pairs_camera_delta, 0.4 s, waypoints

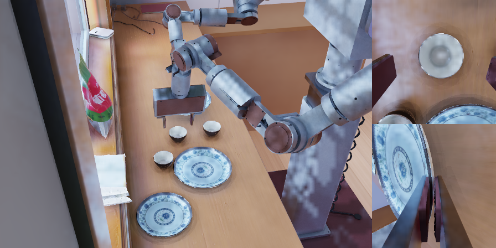R -13 -142 1506, 12 98 -14, -13 15 98, 3. L -26 -7 1273, -6 53 84, 99 -10 13, 81. Camera 867, 0 -79 -62

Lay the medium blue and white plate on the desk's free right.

R: position x=-1 y=+16 z=+16 rotation rx=-0.6 ry=-1.7 rz=+0.0 grip=-3 | L: position x=-2 y=+23 z=+31 rotation rx=-0.1 ry=+0.0 rz=-0.1 grip=-8
